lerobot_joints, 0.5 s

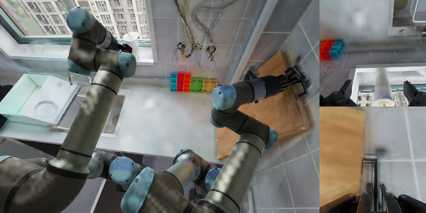R joints 59 -120 134 -188 -124 96, 330 -430 510, 43 -90 -8, 0 -9 100, 16. L joints 81 -110 100 -112 -87 -4, 484 281 458, 53 -3 -85, 6 100 0, 87. Camera -118 -33 983, 52 13 -85, 14 -99 -7
{"right_j1.pos": 58.7, "right_j2.pos": -120.5, "right_j3.pos": 134.5, "right_j4.pos": -188.4, "right_j5.pos": -123.6, "right_j6.pos": 96.0, "right_grip.pos": 18, "left_j1.pos": 80.8, "left_j2.pos": -110.0, "left_j3.pos": 99.7, "left_j4.pos": -111.9, "left_j5.pos": -87.3, "left_j6.pos": -4.5, "left_grip.pos": 100}

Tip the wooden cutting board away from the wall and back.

{"right_j1.pos": 58.8, "right_j2.pos": -120.3, "right_j3.pos": 134.3, "right_j4.pos": -188.5, "right_j5.pos": -123.6, "right_j6.pos": 95.9, "right_grip.pos": 19, "left_j1.pos": 80.8, "left_j2.pos": -110.0, "left_j3.pos": 99.7, "left_j4.pos": -111.9, "left_j5.pos": -87.3, "left_j6.pos": -4.5, "left_grip.pos": 100}
